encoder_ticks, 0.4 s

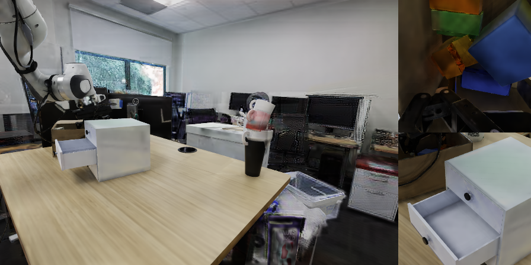R joints 18 21 11 -114 -15 151 -30, 594 315 33, 25 7 -97, -92 33 -21, 76. Camera 145 -593 277, 80 57 -21, 59 -81 5
2249,2291,2173,747,1875,3767,1703,76

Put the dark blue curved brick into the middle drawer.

2252,2313,2168,749,1870,3803,1716,75
